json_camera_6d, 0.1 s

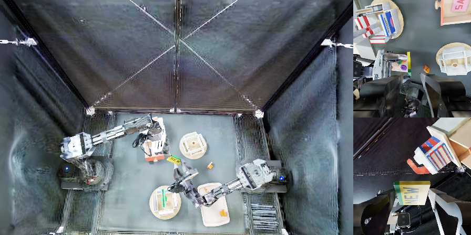R 10 235 1032, -46 -81 36, -59 59 56, 45. L -42 164 988, 32 66 67, 3 -72 69, 26. Camera 1256, 2 -44 -90
{"right": {"position": [0.010, 0.235, 1.032], "rotation": [0.664, -0.046, 0.746, -0.587, 0.587, 0.558], "gripper": 0.045}, "left": {"position": [-0.042, 0.164, 0.988], "rotation": [-0.945, 0.203, 0.256, 0.033, -0.720, 0.694], "gripper": 0.026}}

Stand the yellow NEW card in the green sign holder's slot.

{"right": {"position": [0.009, 0.233, 1.033], "rotation": [0.664, -0.044, 0.747, -0.590, 0.583, 0.558], "gripper": 0.000}, "left": {"position": [-0.037, 0.169, 0.988], "rotation": [-0.938, 0.244, 0.245, 0.009, -0.690, 0.723], "gripper": 0.028}}
